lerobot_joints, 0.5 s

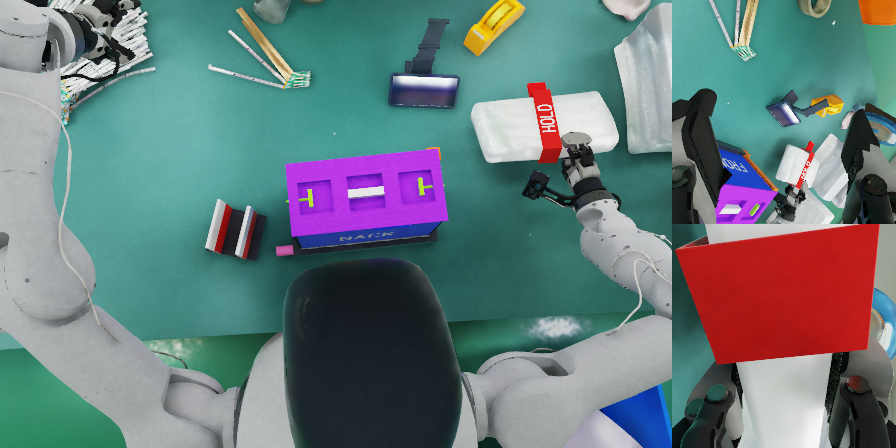R joints -151 20 97 -84 -68 42 -8, 486 -519 120, 94 9 -33, 33 1 94, 44. L joints 127 62 -104 -52 -115 29 -48, 641 337 435, 53 -31 -79, 65 -45 62, 70. Camera 147 17 1279, 16 -1 -99, -6 -100 0
{"right_j1.pos": -150.7, "right_j2.pos": 20.0, "right_j3.pos": 97.1, "right_j4.pos": -83.5, "right_j5.pos": -68.3, "right_j6.pos": 41.8, "right_j7.pos": -7.8, "right_grip.pos": 36, "left_j1.pos": 127.5, "left_j2.pos": 62.4, "left_j3.pos": -103.6, "left_j4.pos": -51.7, "left_j5.pos": -115.0, "left_j6.pos": 29.4, "left_j7.pos": -48.1, "left_grip.pos": 58}

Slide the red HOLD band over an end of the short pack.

{"right_j1.pos": -170.0, "right_j2.pos": 26.0, "right_j3.pos": 107.7, "right_j4.pos": -74.6, "right_j5.pos": -61.5, "right_j6.pos": 46.6, "right_j7.pos": -9.6, "right_grip.pos": 68, "left_j1.pos": 127.5, "left_j2.pos": 62.4, "left_j3.pos": -103.6, "left_j4.pos": -51.7, "left_j5.pos": -115.0, "left_j6.pos": 29.4, "left_j7.pos": -48.1, "left_grip.pos": 58}
